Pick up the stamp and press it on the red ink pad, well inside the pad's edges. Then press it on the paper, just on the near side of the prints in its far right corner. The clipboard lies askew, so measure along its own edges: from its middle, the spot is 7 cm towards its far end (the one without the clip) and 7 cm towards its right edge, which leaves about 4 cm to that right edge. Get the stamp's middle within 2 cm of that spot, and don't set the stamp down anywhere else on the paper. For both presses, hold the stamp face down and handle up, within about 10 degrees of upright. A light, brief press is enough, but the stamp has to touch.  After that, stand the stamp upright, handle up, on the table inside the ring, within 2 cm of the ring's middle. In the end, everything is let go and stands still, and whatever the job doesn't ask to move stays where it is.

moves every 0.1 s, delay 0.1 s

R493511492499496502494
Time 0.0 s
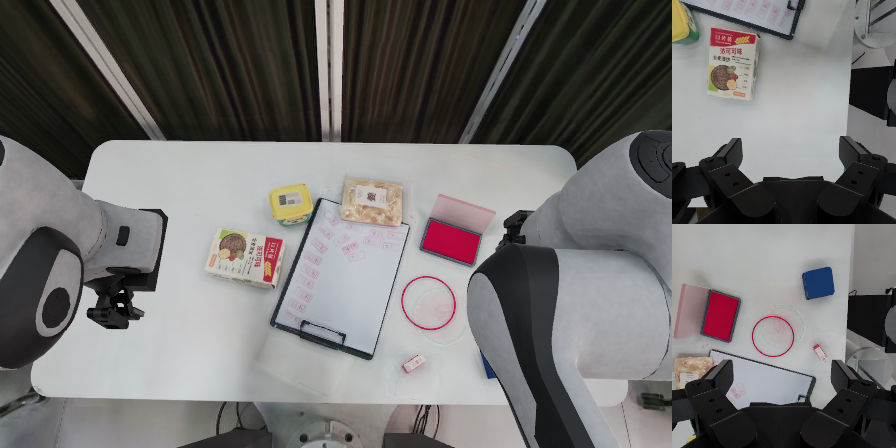C568 R558646282502600501495502400085e553565162 L429650284500600500499500400085e429565165

R485521484499492504494
R479530478498488506500
R475536474498486508495
R475538472499486509495
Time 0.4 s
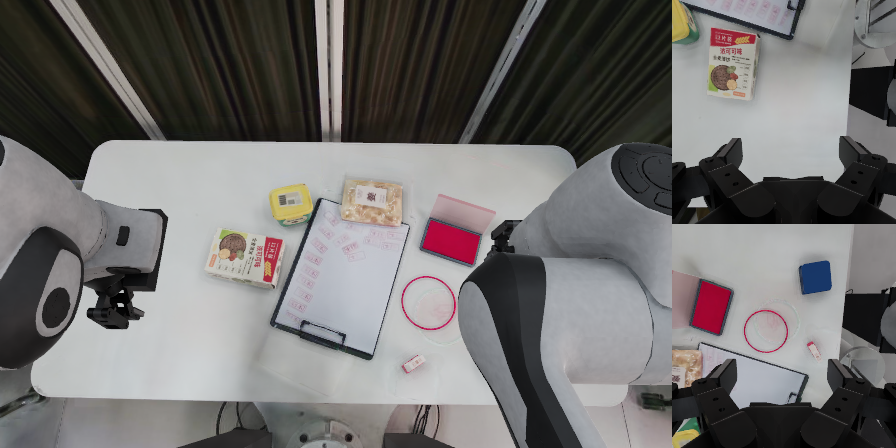C568 R554652278499600498504498400078e555565161 L429650284500600500499500400085e429565165

R476537472500486509500
R477538472500486509495
R477539473500485509495
R478539474500486509500
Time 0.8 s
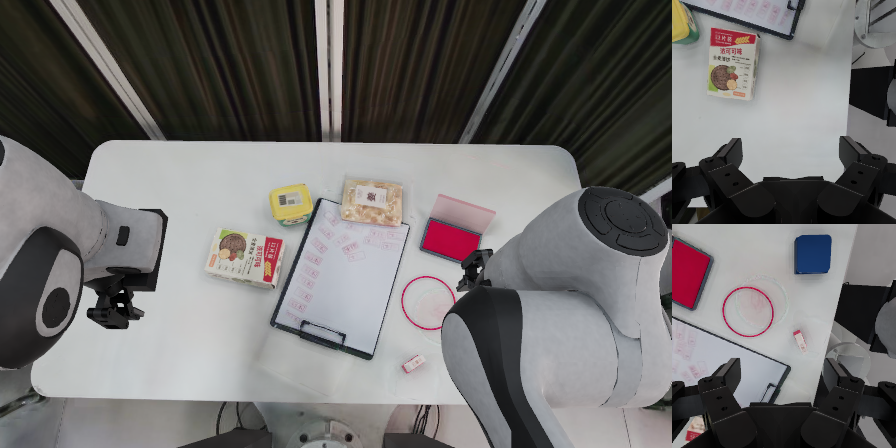C568 R547663271492600495517496402069e558566160 L429650284500600500499500400085e429565165

R479541476500485509494
R480542477500485509494
R481542478500486509500
R482544480499486509495
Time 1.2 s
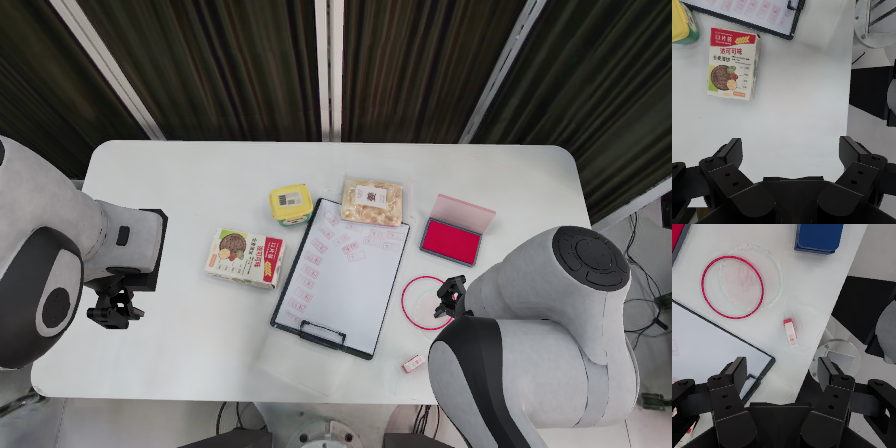C568 R542675265485599492531497405063e562566161 L429650284500600500499500400085e429565165

R484546483498486509495
R486545485498486508500
R490535490498490506500
R493531493498491505495
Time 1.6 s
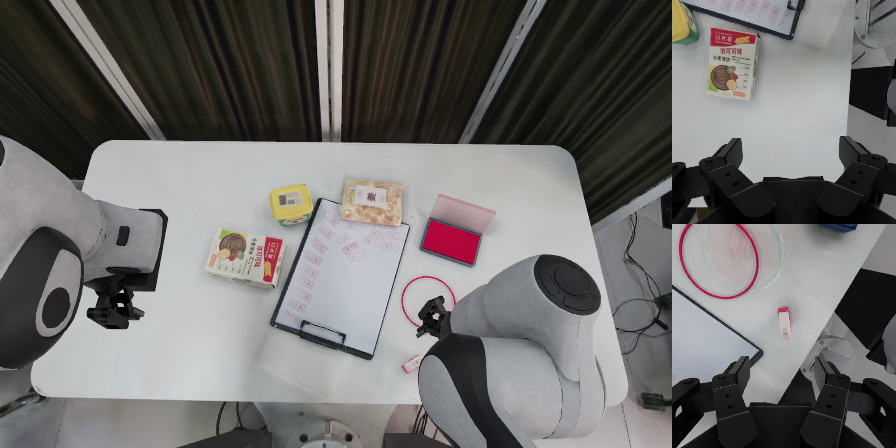C568 R538685261480597489541498409058e564564166 L429650284500600500499500400085e429565165

R495527496499492504495
R496526496499493504500e470487532
R499524496499493502500e469489530
R502522496499494501500
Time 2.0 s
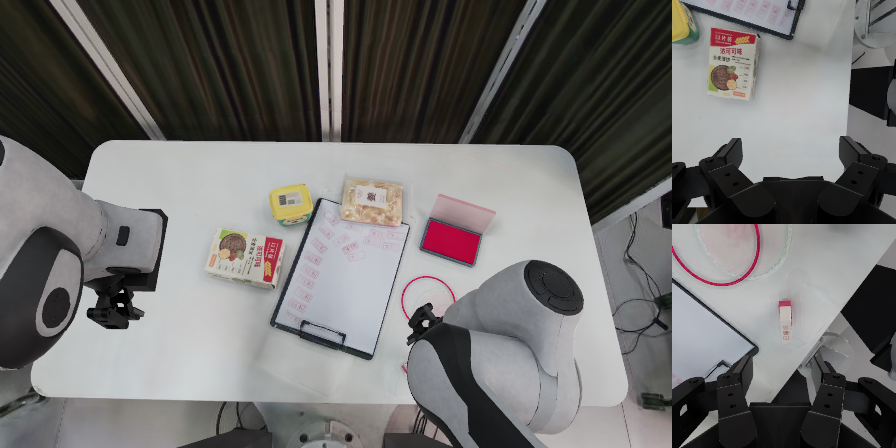C568 R535691260476596486547499412052e561560174 L429650284500600500499500400085e429565165

R503519497499495501500
R502516498500496502500
R501515498500496502500
R501514498500496502500
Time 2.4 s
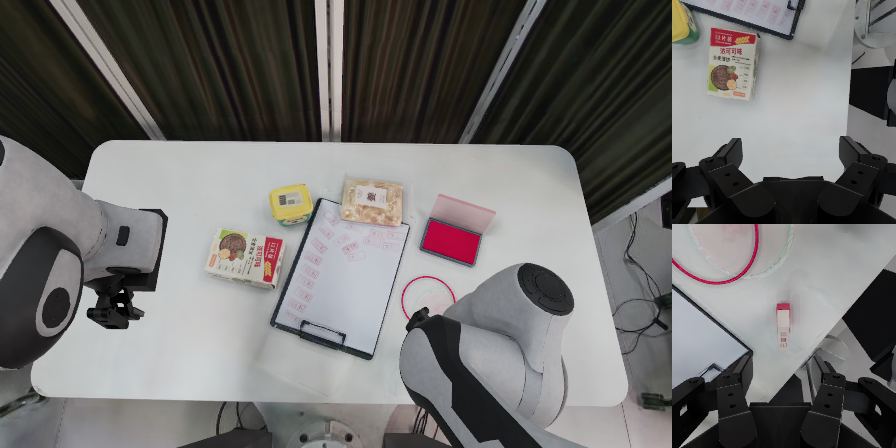C568 R535696259475596485551500414052e557558180 L429650284500600500499500400085e429565165

R501513498500496501500
R501510499
R501508499
R500505500
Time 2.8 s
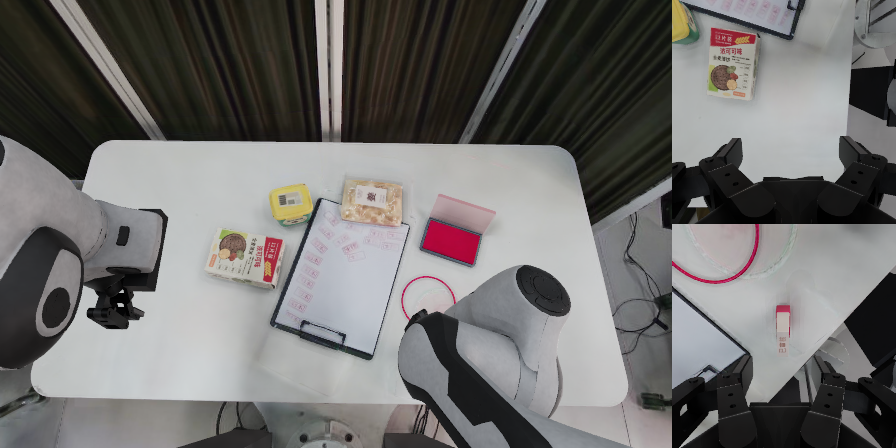C568 R536699259474595484553500415052e556558184 L429650284500600500499500400085e429565165

R500504500
R500503500
R500503500
R500503500
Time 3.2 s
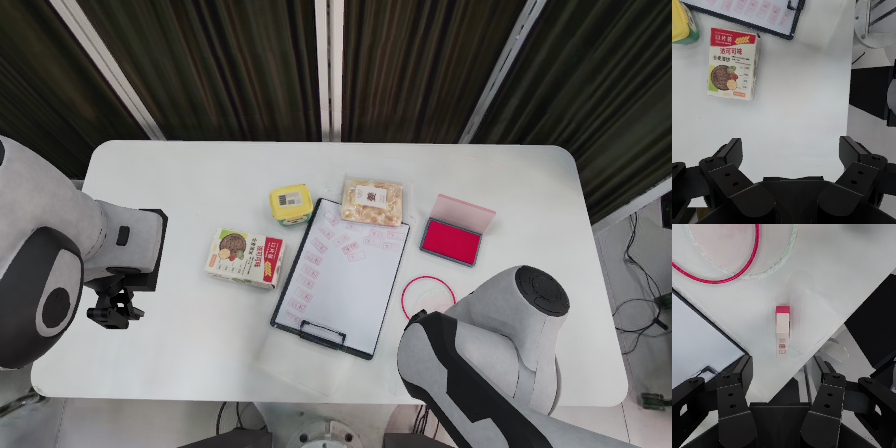C568 R535699259474595484554500416052e556557185 L429650284500600500499500400085e429565165

R501502500
hold
hold
hold
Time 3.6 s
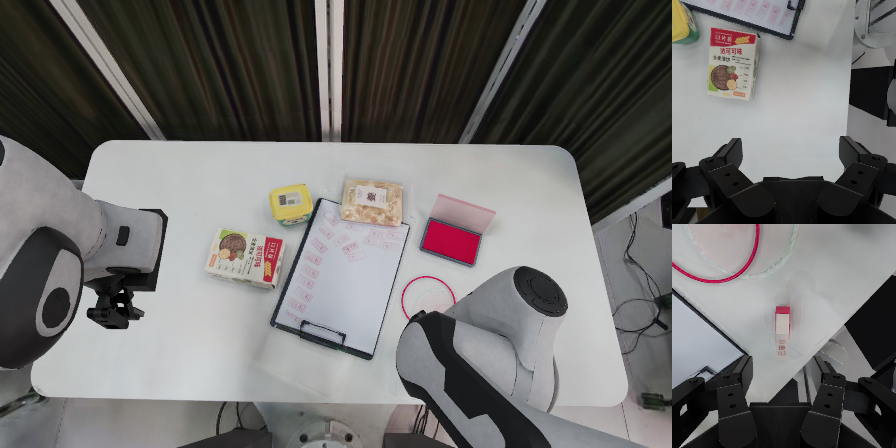C568 R536700259475595484555500416052e555557185 L429650284500600500499500400085e429565165

hold
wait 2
R499514500500501500492
R499530499499501500492
R500535497499500500494
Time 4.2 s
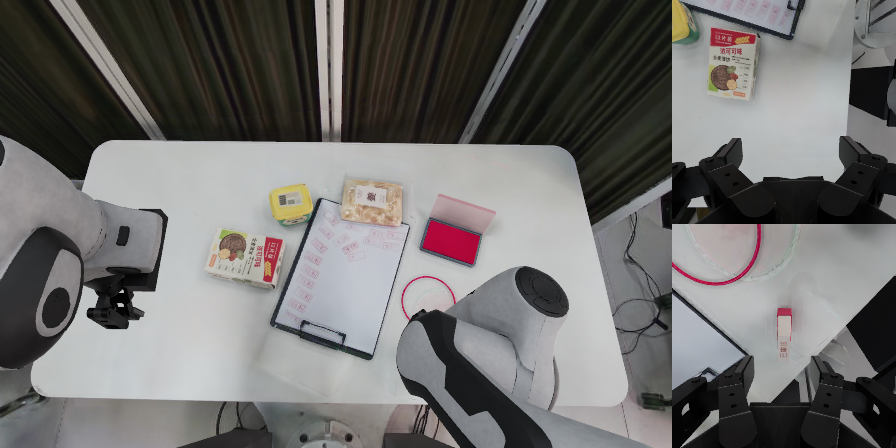C568 R536701260474595486553502415044e555557189 L429650284500600500499500400085e429565165

R500538494
R500536495
R500528497498499499492
R500521500498499500492
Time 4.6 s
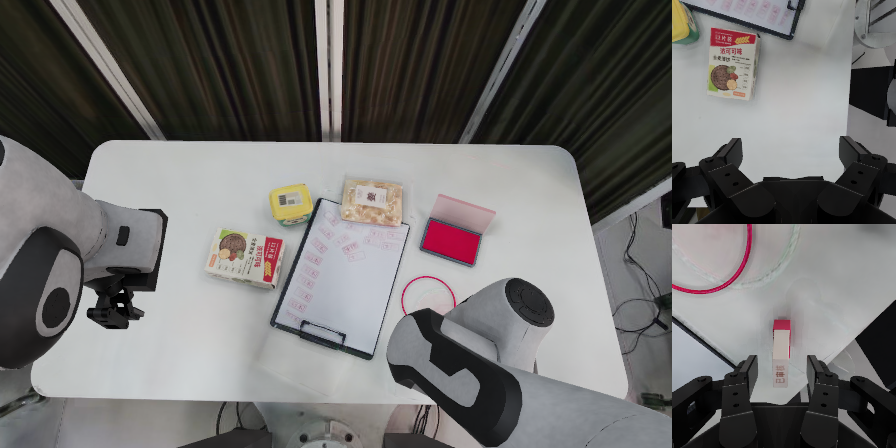C568 R536711258474595484554501416042e553556202 L429650284500600500499500400085e429565165

R499512502499500500460
R499506503499500500464
R499503502500500500467
R499501502500500500476
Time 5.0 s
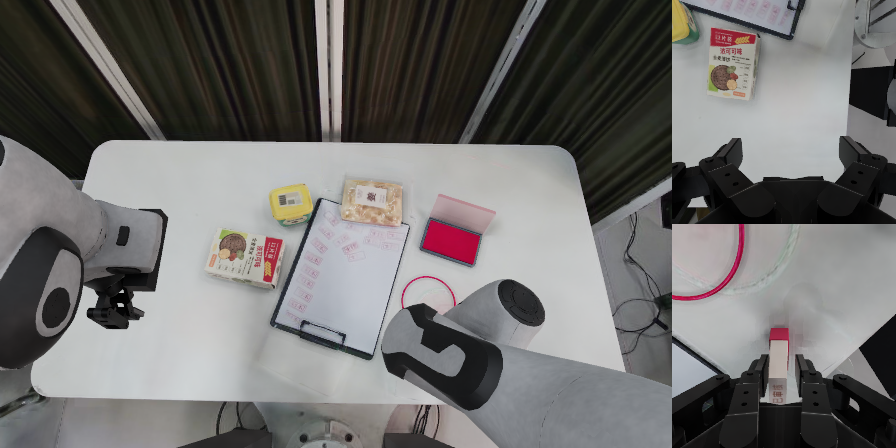C568 R536714258474595483554500416017e552557208 L429650284500600500499500400085e429565165

R499500501500500500484
R499500501500500500484
R500501501500500500484
R500501500
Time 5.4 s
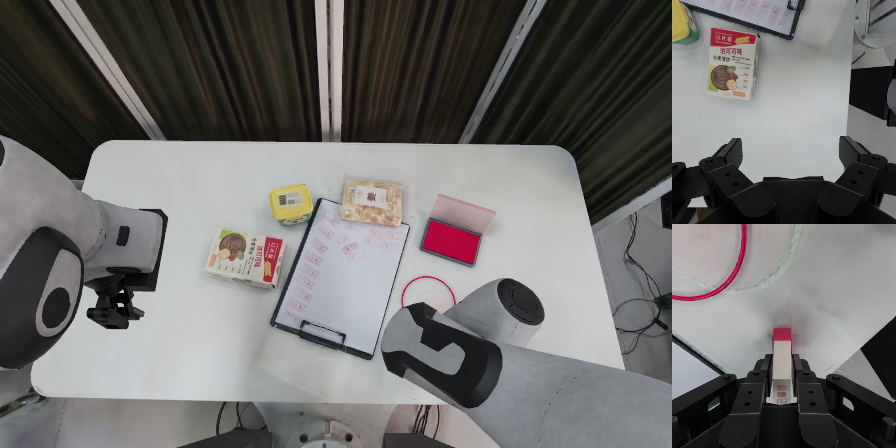C568 R535714259474595483554500416016e552557209 L429650284500600500499500400085e429565165

hold
hold
hold
R500483500
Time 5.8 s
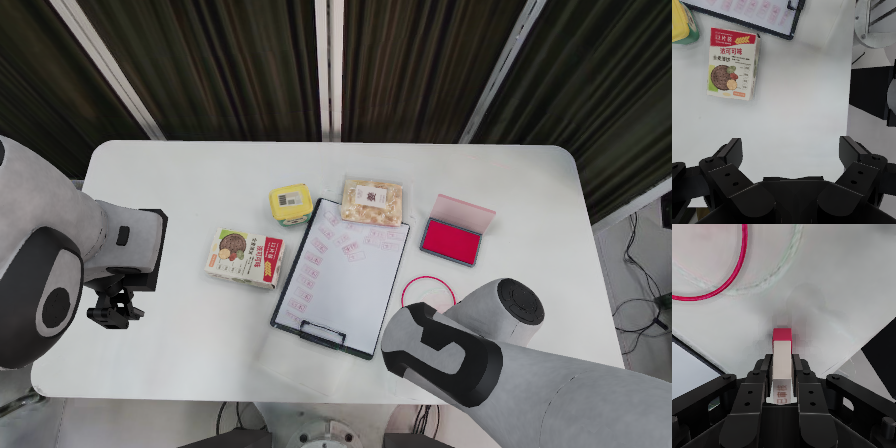C568 R535714259474595483554500416017e553557208 L429650284500600500499500400085e429565165

R500465500
R500466499
R500470499
R501479496
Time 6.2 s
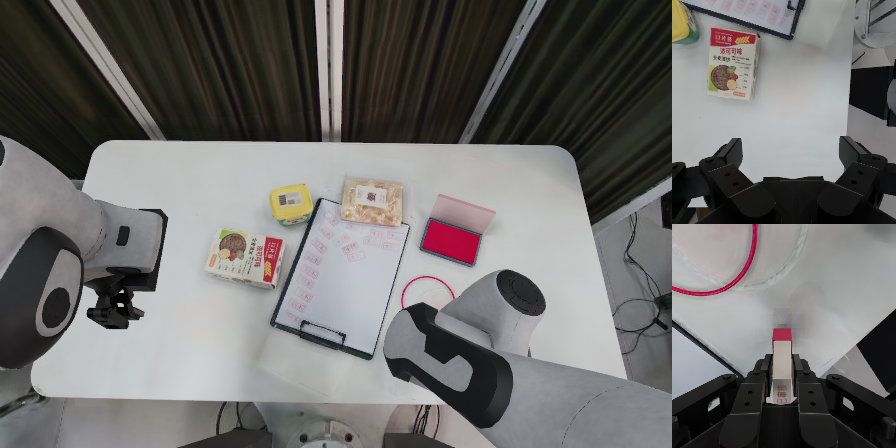C568 R535709261475595483555500417017e554556203 L429650284500600500499500400085e429565165

R502488492
R503492490
R503494490
R502494493
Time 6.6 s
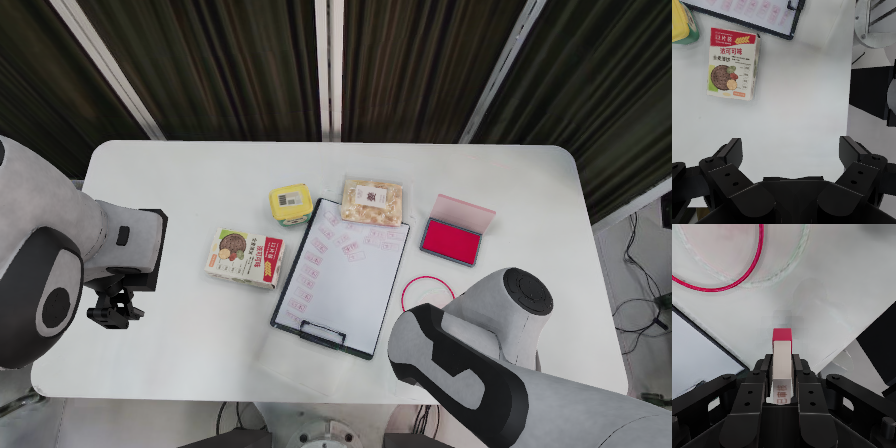C568 R535707260474595483555500416017e555556198 L429650284500600500499500400085e429565165

R501494496
R500496498
R499498498
R500501497
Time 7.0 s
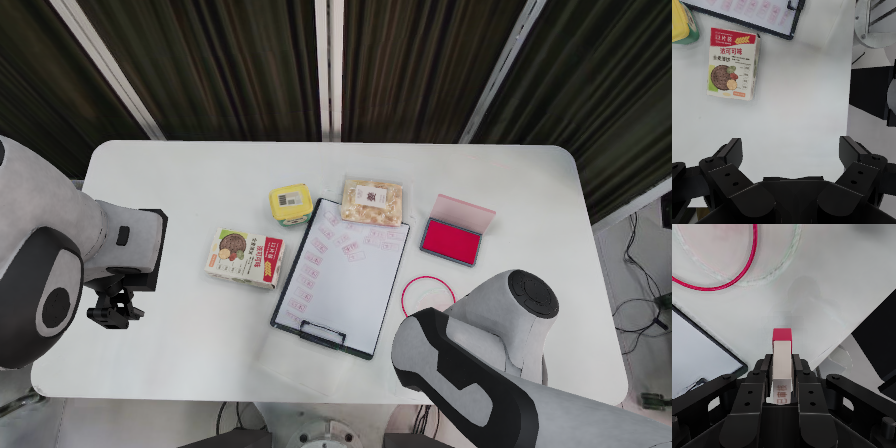C568 R535705260474595484554501416017e555556194 L429650284500600500499500400085e429565165

R500503496
R501504496
R501504497
R501503499
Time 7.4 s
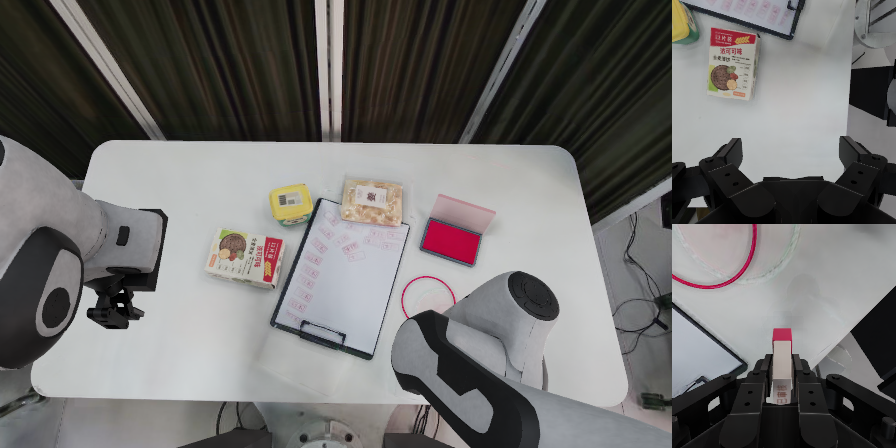C568 R535705259474595484554500416017e555556193 L429650284500600500499500400085e429565165

R501502500
R500502501
R500501503
R500500504
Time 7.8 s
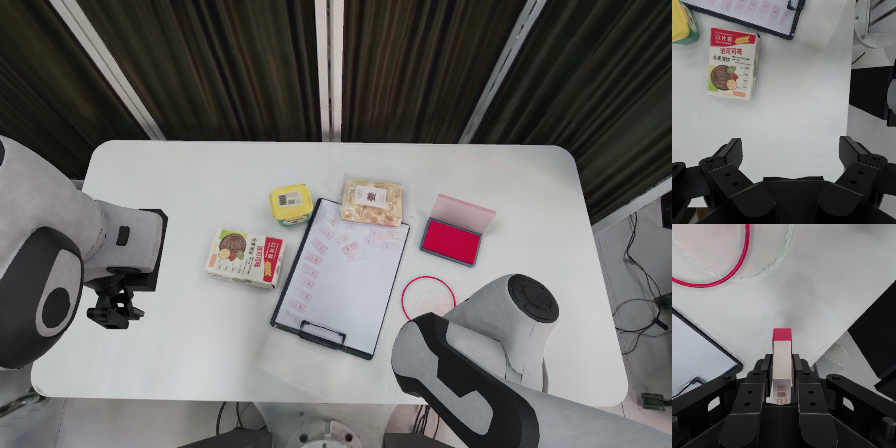C568 R536706258474595483554499416017e555556193 L429650284500600500499500400085e429565165

R499500505
R499499506
R499499506
R499499506
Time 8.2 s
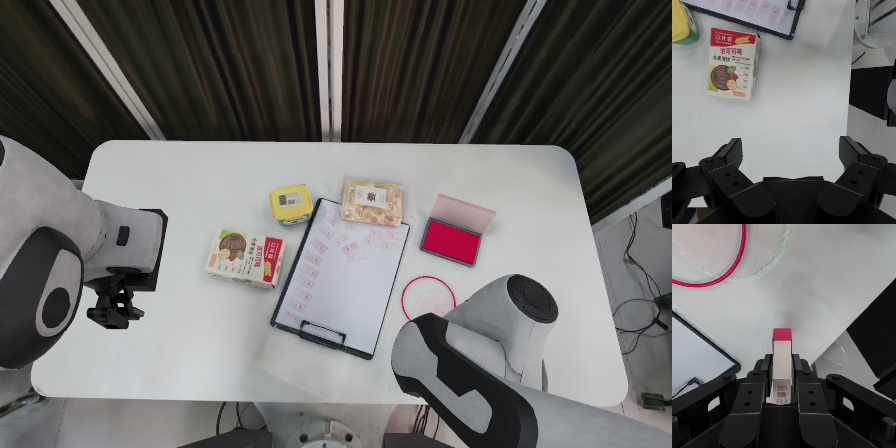C568 R536706257474595483554499416017e555556194 L429650284500600500499500400085e429565165

R500499505
R500500503
hold
hold
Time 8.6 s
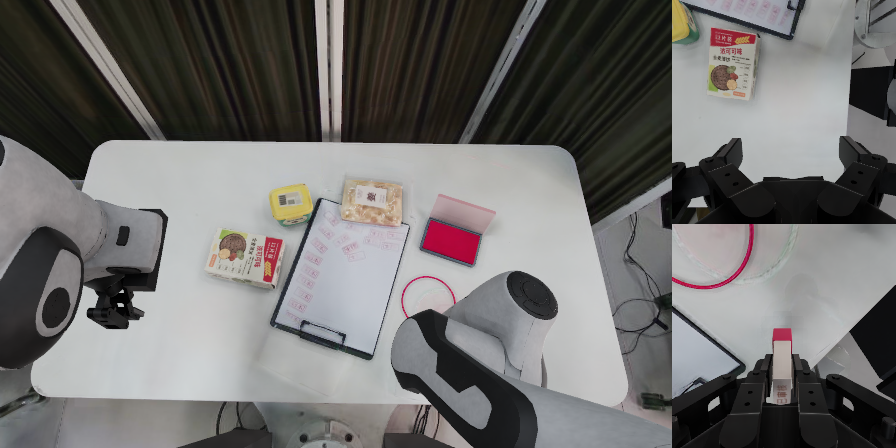C568 R535705259474595483554499416017e555556194 L429650284500600500499500400085e429565165

hold
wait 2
R505494513
R510487526
R510487527
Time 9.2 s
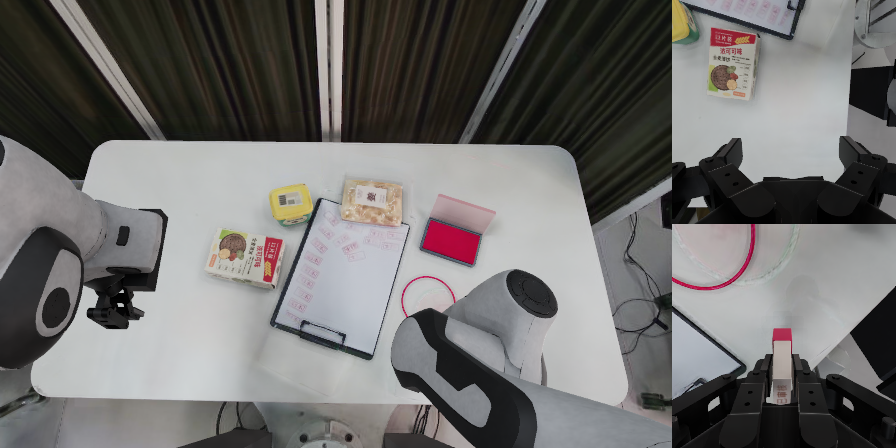C568 R536705260475595484554500416017e555556195 L429650284500600500499500400085e429565165

R513490532
R514494535
R516498539497500501490
R513500532497499501490
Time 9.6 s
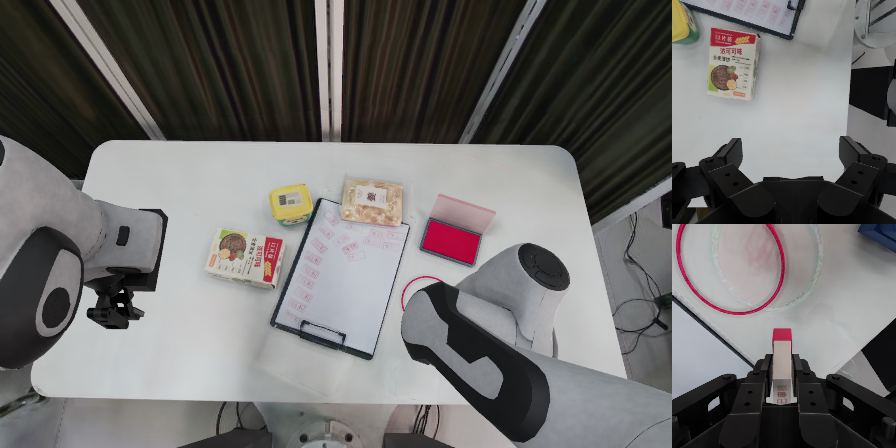C568 R540702270475596486553502416017e555556199 L429650284500600500499500400085e429565165

R514502533497499501490
R515502535496499501490
R516501540497499502490
R513501533497499502490
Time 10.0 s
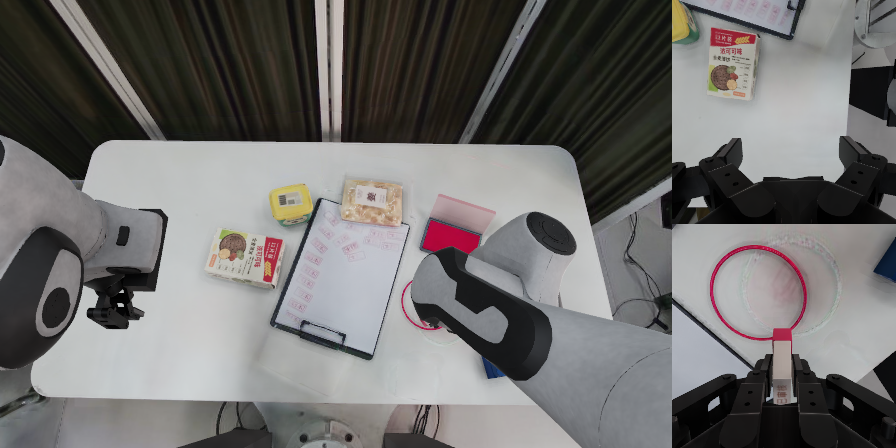C568 R544702281476596486553501415017e555557208 L429650284500600500499500400085e429565165

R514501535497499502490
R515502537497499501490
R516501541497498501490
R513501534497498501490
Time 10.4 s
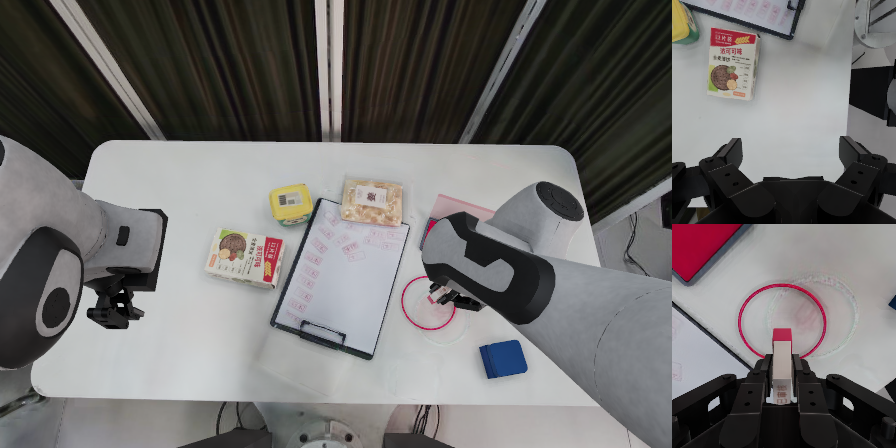C568 R549702292475596486553502415014e555558218 L429650284500600500499500400085e429565165

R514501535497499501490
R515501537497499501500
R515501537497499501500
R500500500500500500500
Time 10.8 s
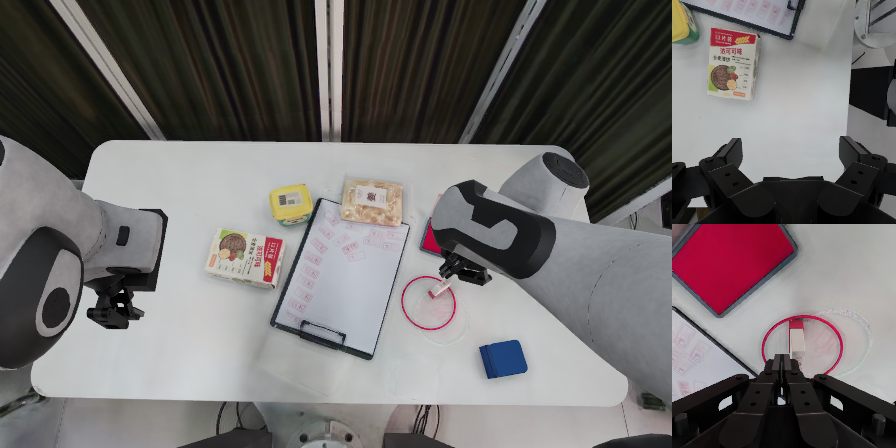C568 R554702305475596486553501415001e556561226 L429650284500600500499500400085e429565165

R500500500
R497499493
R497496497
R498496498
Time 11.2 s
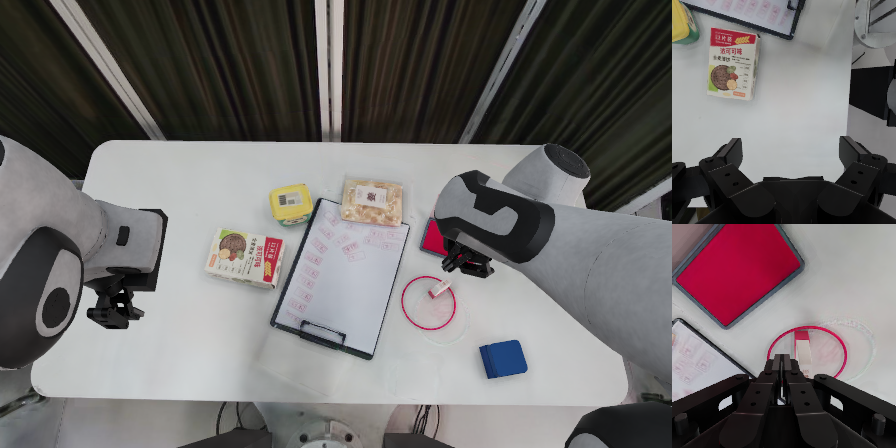C568 R555703305475596485553500415001e556562229 L429650284500600500499500400085e429565165

R498496498
R496492493504500495516
R495488488507500490516
R493487482509500487531
R490486478509501488523
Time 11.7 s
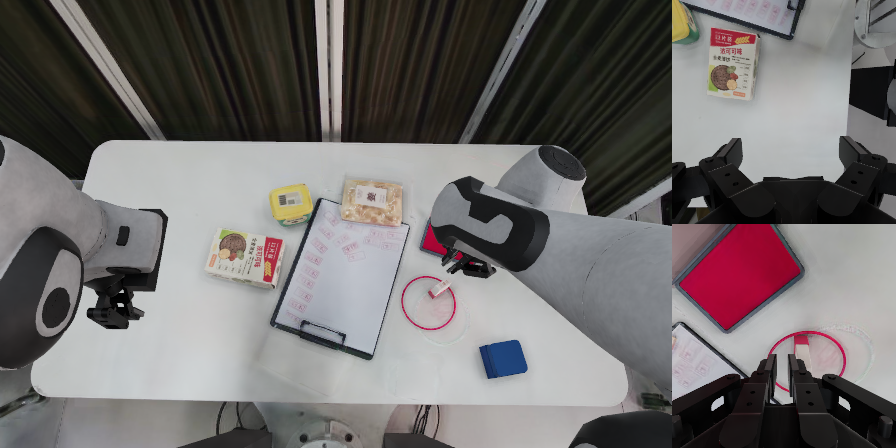C568 R555703305481597488554500416016e556561227 L429650284500600500499500400085e429565165

R490487477508502490515
R493489481506502493507
R496491483505503494517
R497493485505503494518
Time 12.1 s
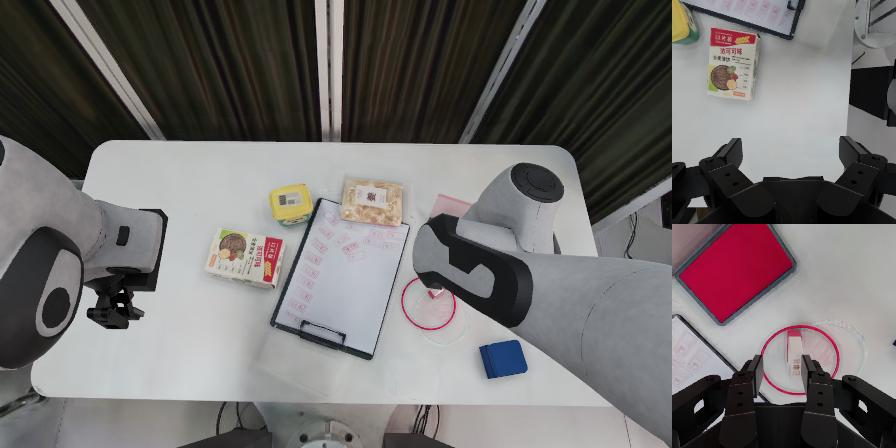C568 R553701301491599494555500416036e555559220 L429650284500600500499500400085e429565165

R496494485505503493515
R494494484505502493507
R494494485505502494500
R495494488504502497500
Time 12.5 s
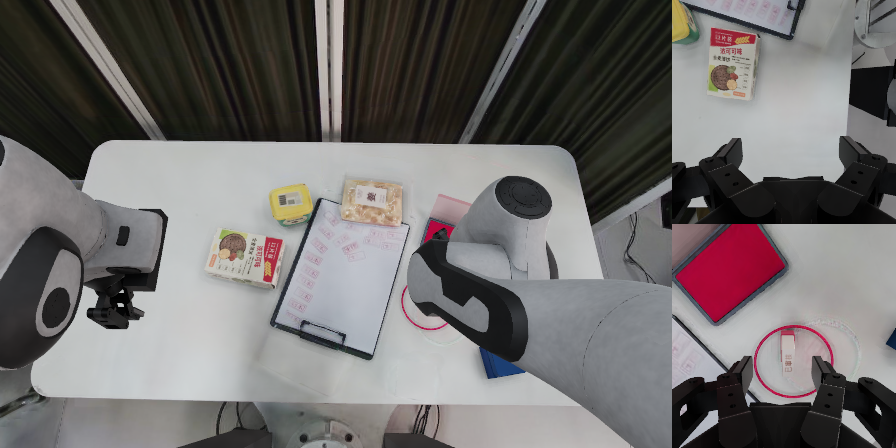C568 R553700299499600498555499416052e554558216 L429650284500600500499500400085e429565165

R497494491503502498500
R498494493502503499500
R498495494501503499500
R498496495
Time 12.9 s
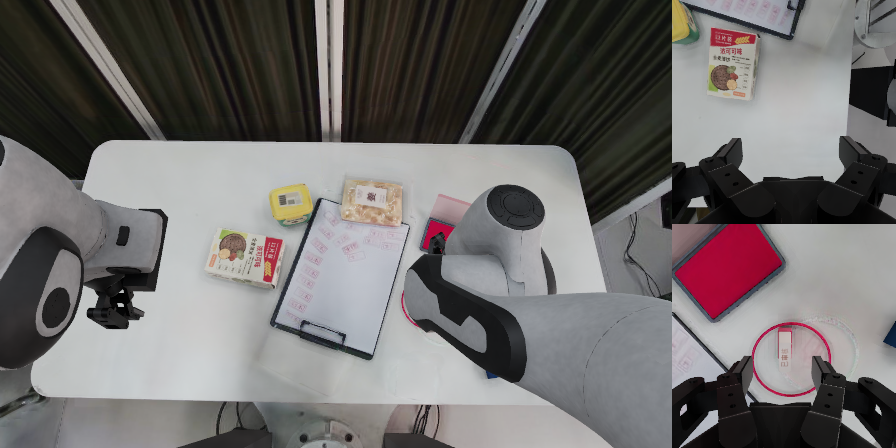C568 R552700297500600500554500416052e554557213 L429650284500600500499500400085e429565165

R498496495
R499497496
R500498498
hold
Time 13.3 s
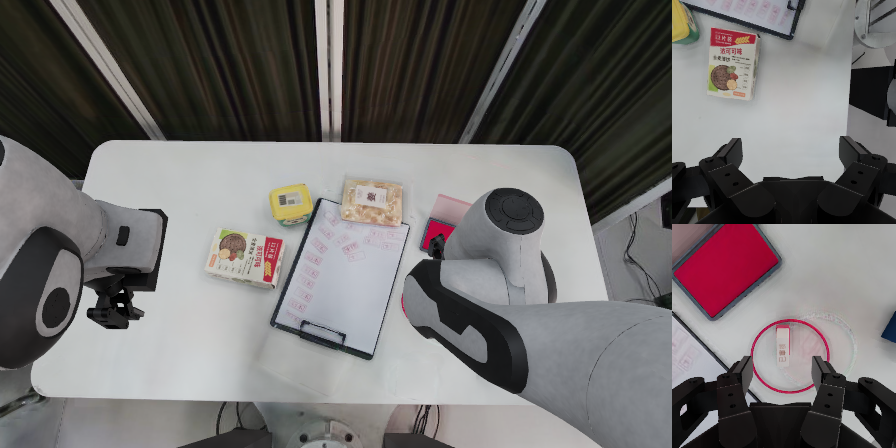C568 R552699296501600501553500415052e554557212 L429650284500600500499500400085e429565165

hold
hold
hold
R502516502500499500492
R503531503499498501492
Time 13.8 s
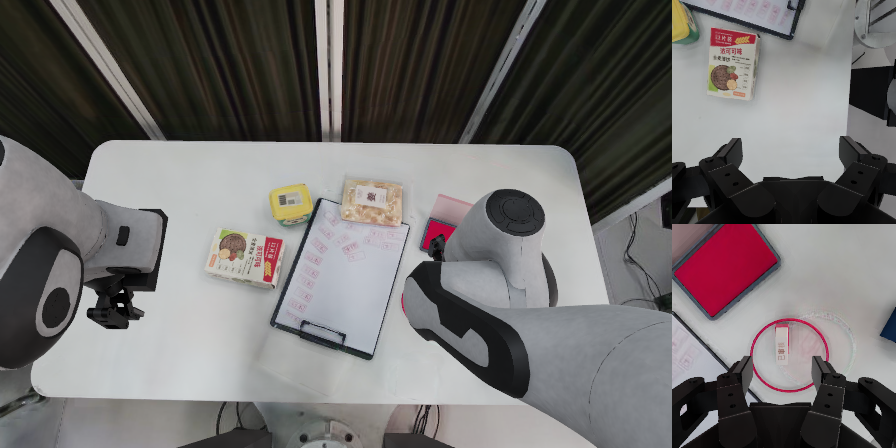C568 R552699296501600501553501415050e554557212 L429650284500600500499500400085e429565165

R504541503499497501494
R504544503498497501500
R504542504498497501500
R503533505498498501492
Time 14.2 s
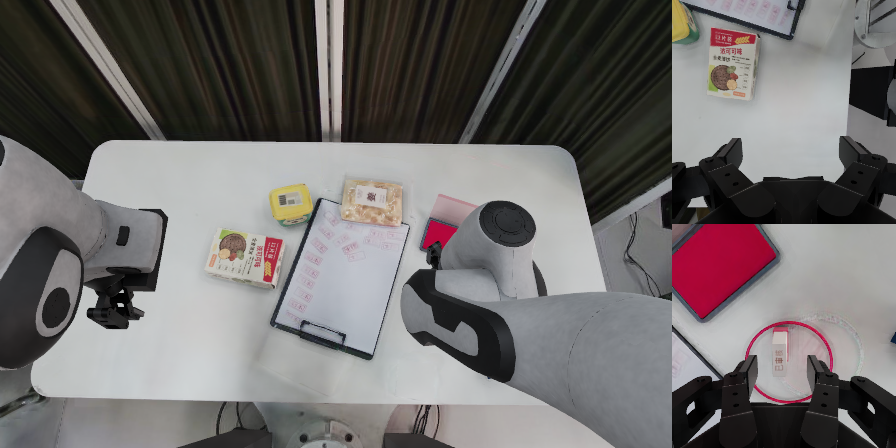C568 R552707296501600501553501416044e554559218 L429650284500600500499500400085e429565165

R503525507499498501492
R502516508499498501460
R502511509500498501464
R502507508500499501467
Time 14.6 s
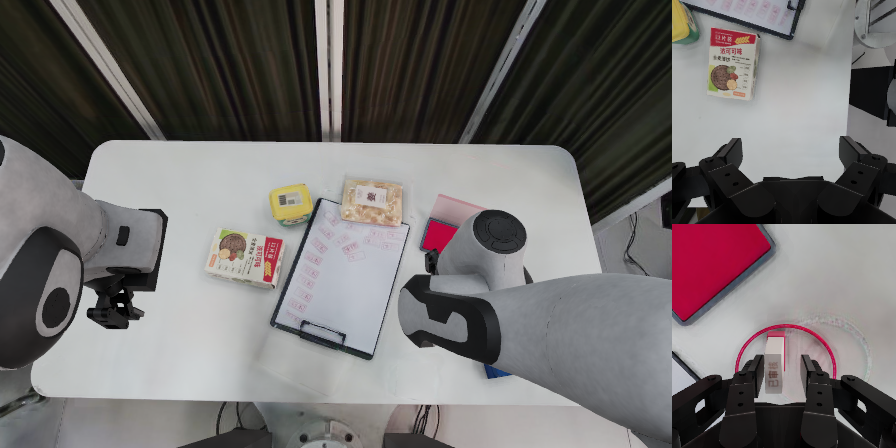C568 R552713295501600500554500416029e553560225 L429650284500600500499500400085e429565165

R502506508500499501475
R502506507499499501484
R502506507499499501485
R502506506499498501485
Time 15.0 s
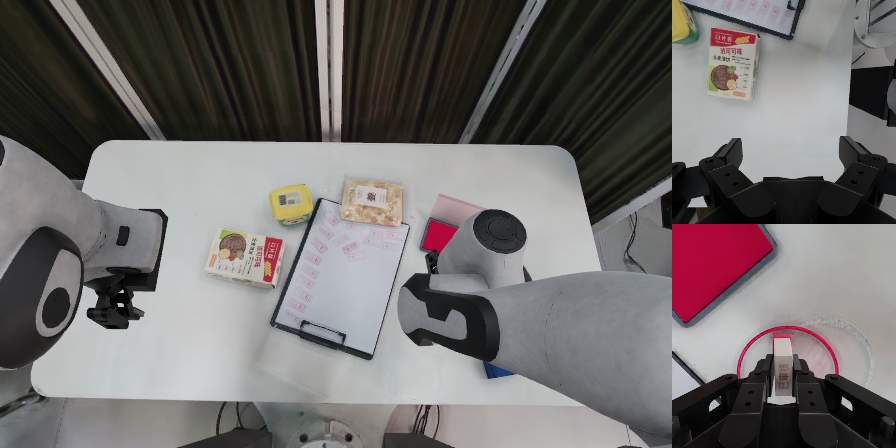C568 R552713296500600501554501416015e553561226 L429650284500600500499500400085e429565165

R502506504499499500485
R502506502
R502506500
R502506499
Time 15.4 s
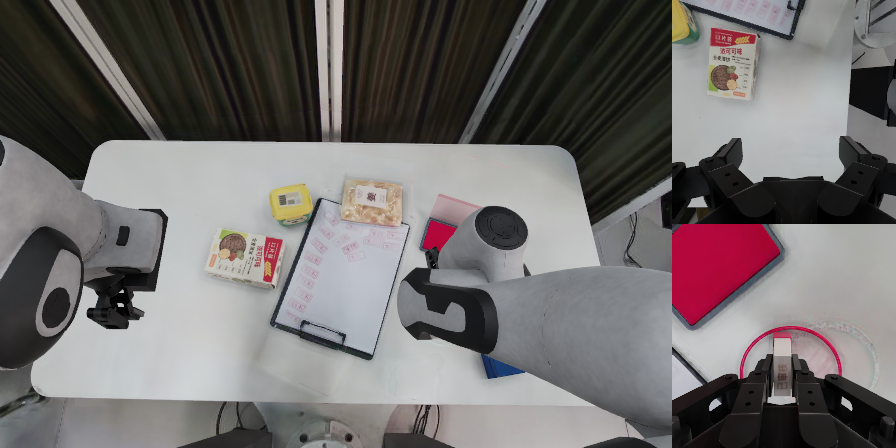C568 R552713297500600501555501416015e553561226 L429650284500600500499500400085e429565165

R502505499
R502488499
R502470499
R502471499
R502473497
R502479495
R502486492
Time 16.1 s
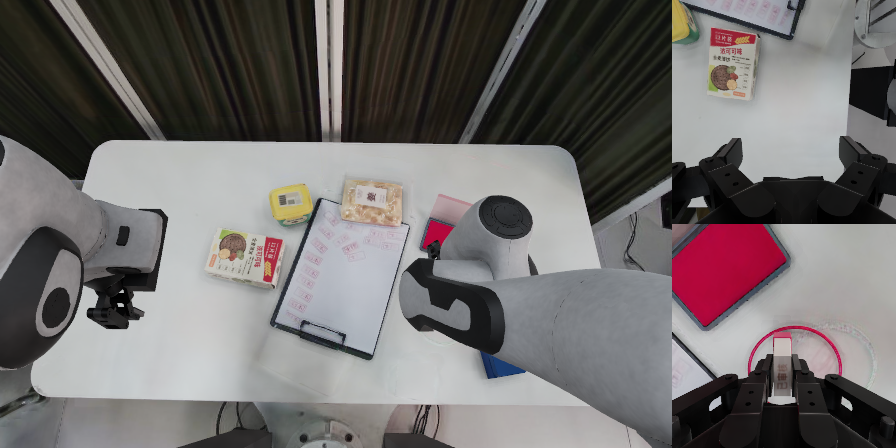C568 R552708299499600501554501416015e554560223 L429650284500600500499500400085e429565165

R502490491
R502491491
R502491492
R500493494
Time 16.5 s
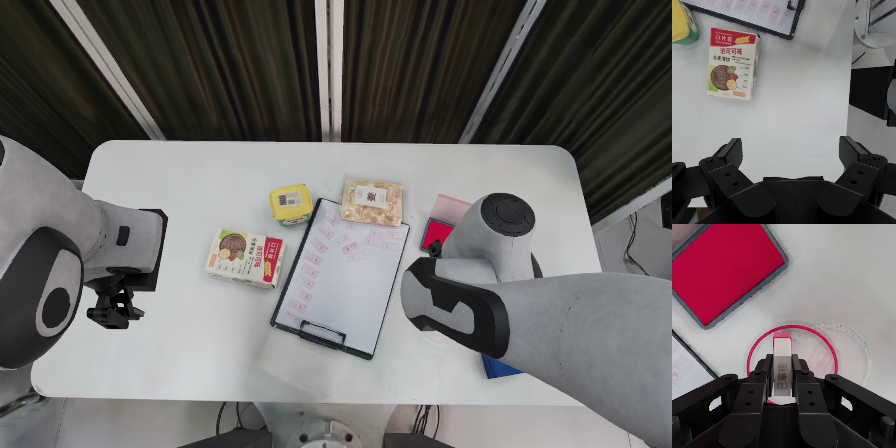C568 R553707298500600500555500417015e554559221 L429650284500600500499500400085e429565165

R499495495
R498498497
R498500498
R498502500
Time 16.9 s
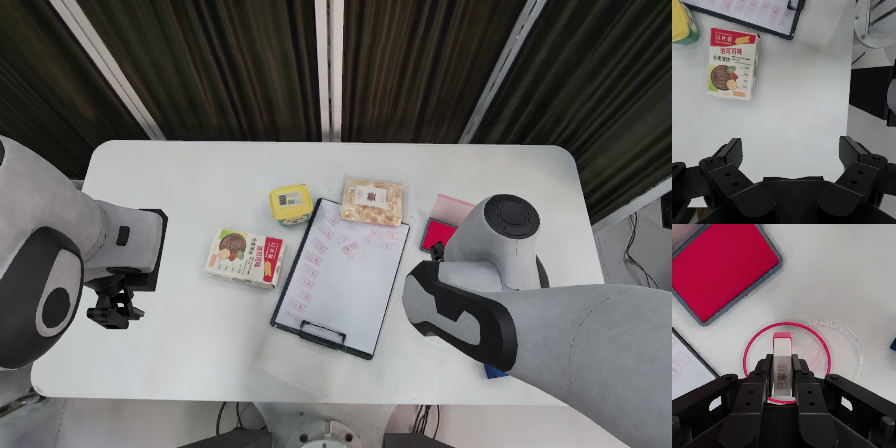C568 R553705297500600500555500416015e554559218 L429650284500600500499500400085e429565165

R499502501
R500502502
R501502502
R501502502
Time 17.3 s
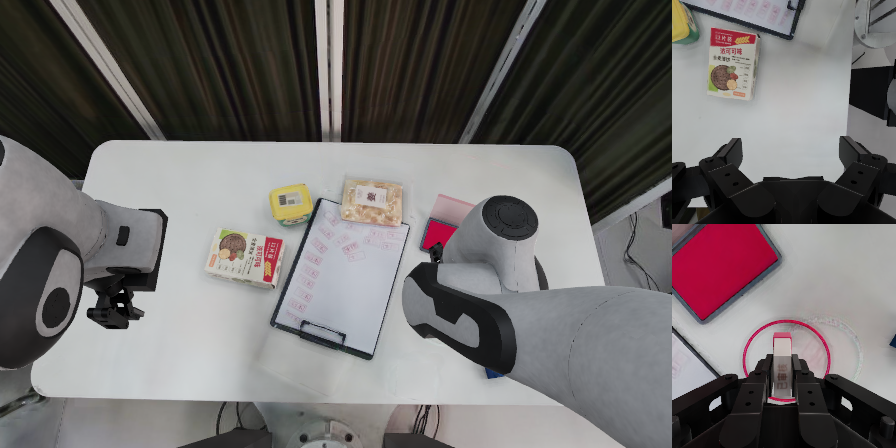C568 R553705296500600500554500416015e554558218 L429650284500600500499500400085e429565165

R500502502
R500502502
R500502502
R500502502
R504495514
R507488527
R512488540
R515491547
R514497541
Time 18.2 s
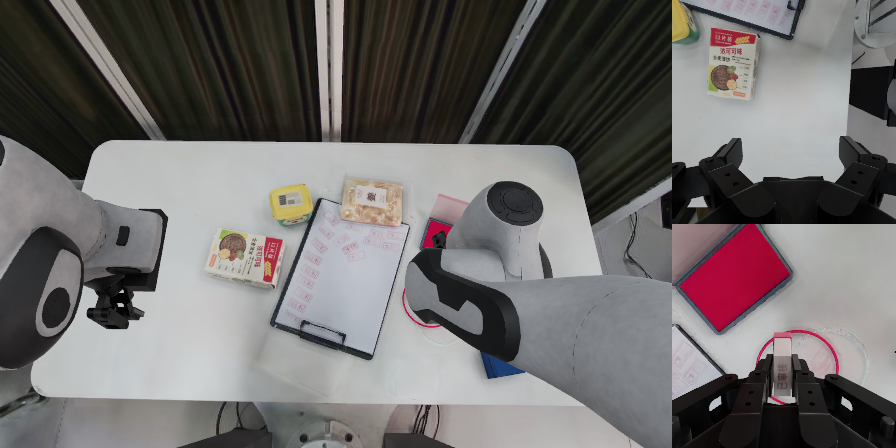C568 R555701305500600502553501415015e554559221 L429650284500600500499500400085e429565165

R515504540498498500490
R515507540498497500490
R514510538498497501490
R513512537498498501490
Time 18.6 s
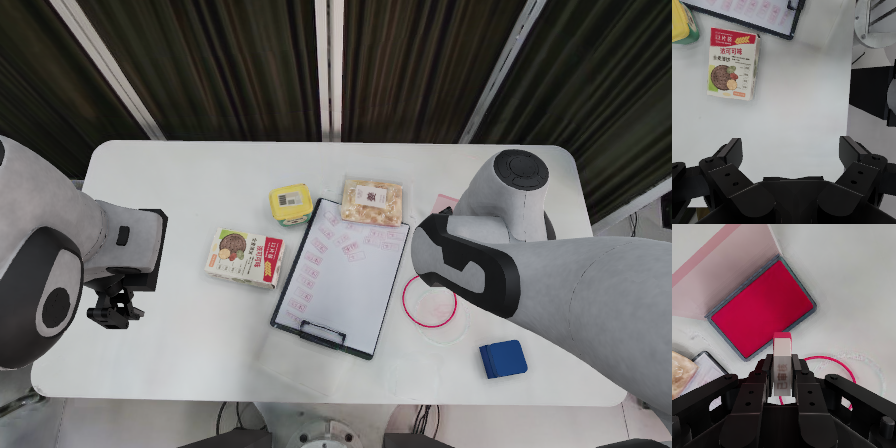C568 R559701316501600502554501416015e554562228 L429650284500600500499500400085e429565165

R509510526498498501490
R506513520498498502490
R504515515498498502490
R502516510498498502490
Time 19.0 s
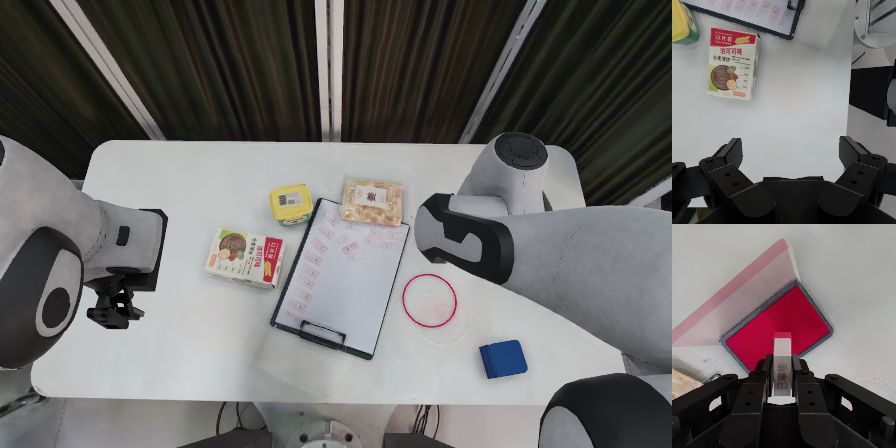C568 R561705322502600501554500416015e554565235 L429650284500600500499500400085e429565165

R501517507
R500513506
R500511505
R500510506501499503490
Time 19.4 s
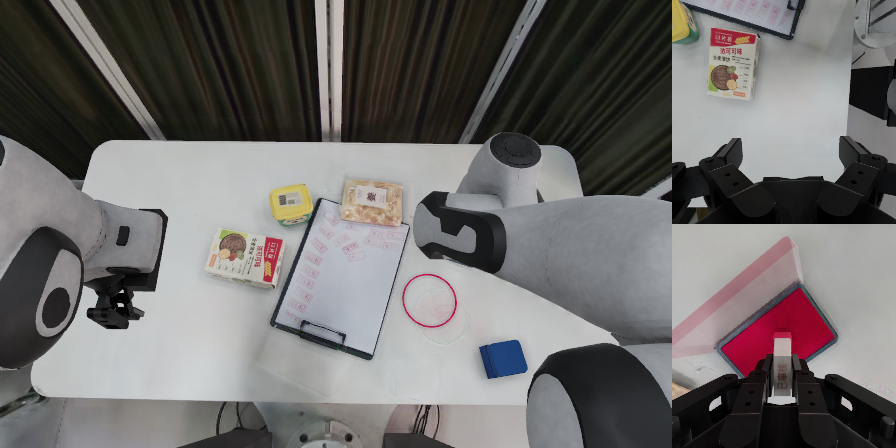C568 R562709322502600499554497416015e554566238 L429650284500600500499500400085e429565165

R500509506502499503490
R500510506502499503490
R500511506501498502490
R499510505
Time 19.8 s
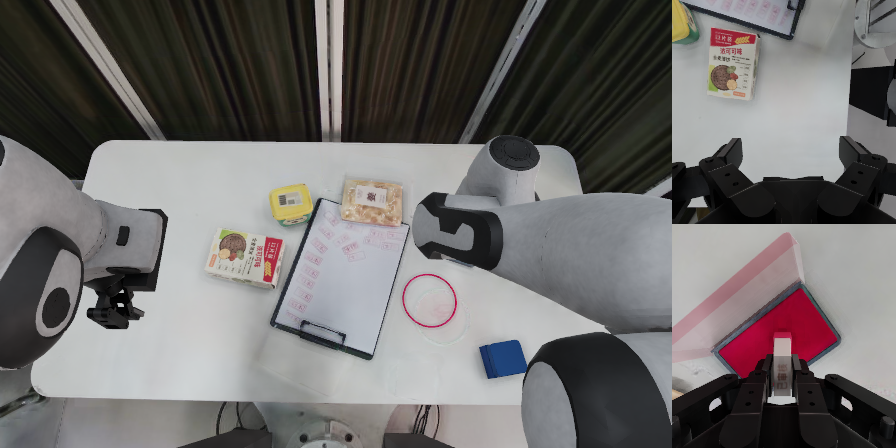C568 R562711322502600499554498416015e554567240 L429650284500600500499500400085e429565165

R499508506
R499507506
R499507506
R499507505
R499507505
R499507505
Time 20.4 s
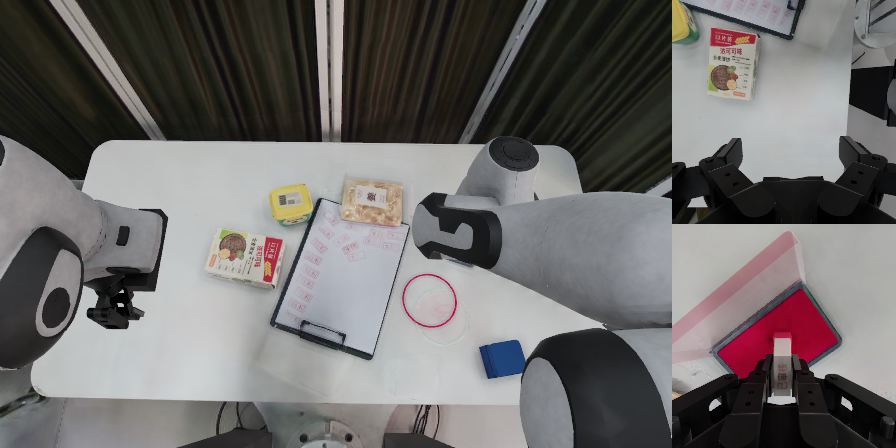C568 R562711323501600499555498416015e554568241 L429650284500600500499500400085e429565165

R499507504
R499507503
R499507503
R499507503
R499507503
R499507502
R499507502
R499507502
R499507502
R499507502
R498493502
R498478502
R484473499
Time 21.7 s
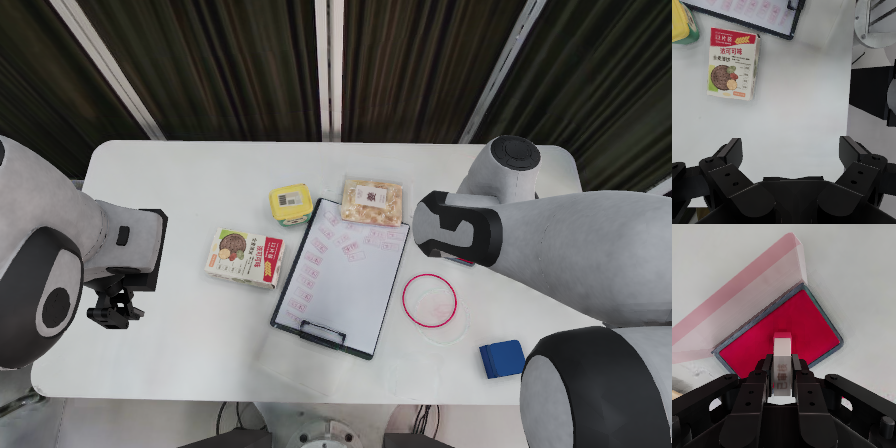C568 R562711324501600499555499416015e554568240 L429650284500600500499500400085e429565165

R471468494
R469471490
R461476486
R458481483
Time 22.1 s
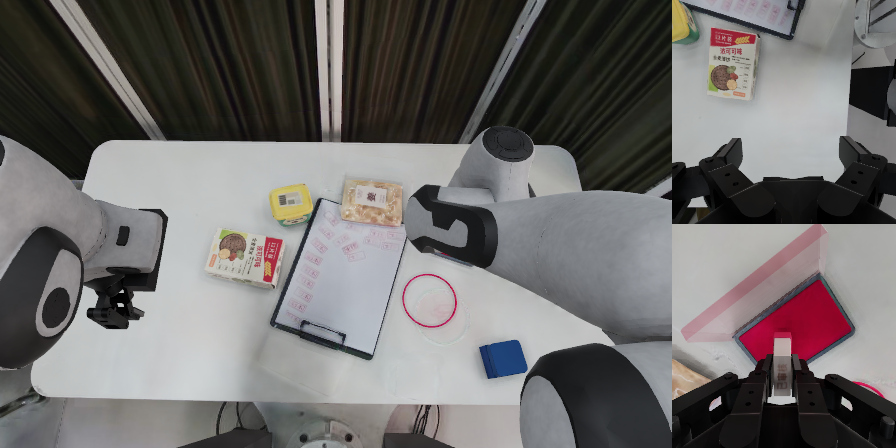C568 R556706325500600501556500417015e553566238 L429650284500600500499500400085e429565165

R458486480
R455488478
R455489478
R464489480
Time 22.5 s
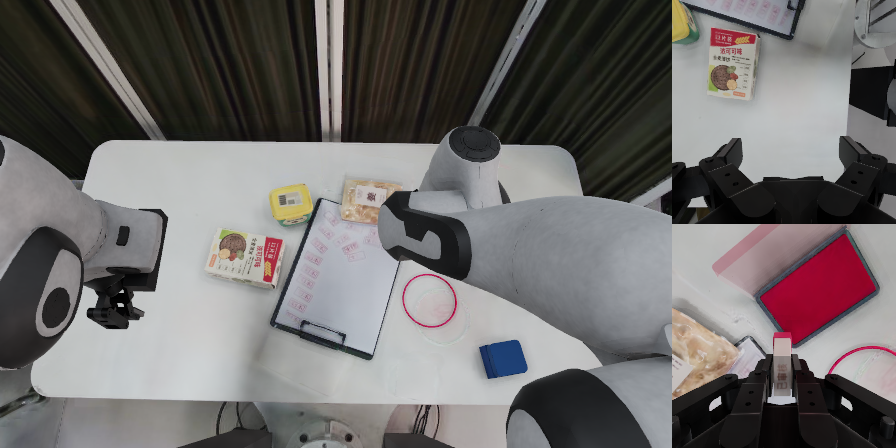C568 R542705324499600500556501417015e550565236 L429650284500600500499500400085e429565165

R466490481
R468492481
R470496482
R472499483
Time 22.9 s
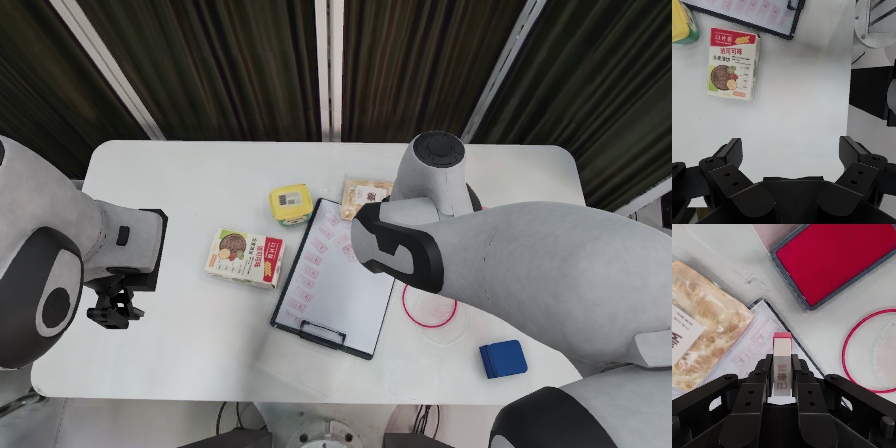C568 R529705321499600500556500417015e547565236 L429650284500600500499500400085e429565165

R482498487
R489503490
R494508493
R497507494
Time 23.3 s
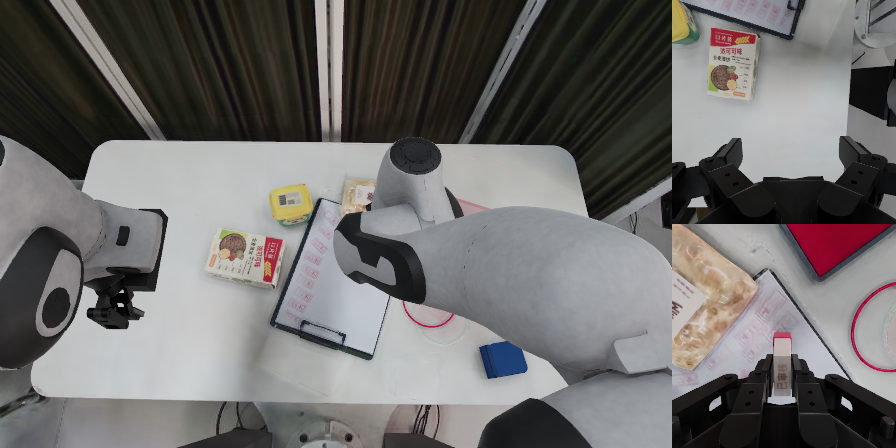C568 R524707318499600499556500417015e545566236 L429650284500600500499500400085e429565165

R498510495
R499510496
R499507496
R499506496
